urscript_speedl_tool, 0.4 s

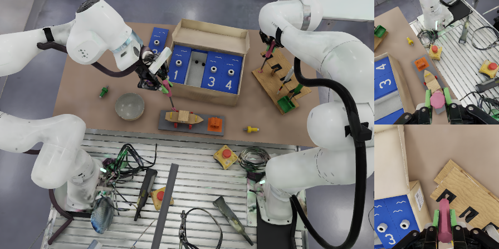R 350 951 714, 0 100 0, 95 0 -32, 19. L -57 848 475, 57 77 -27, -49 6 -87, 19. Camera 1162, 1 93 37, 100 -1 0

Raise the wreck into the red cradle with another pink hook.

speedl(in_tool([0.017, 0.016, 0.003, 0.00, 0.00, 0.00]), a=5) # right
rq_move(254) # right
speedl(in_tool([0.000, 0.000, 0.000, 0.00, 0.00, 0.00]), a=5) # left
rq_move(254) # left
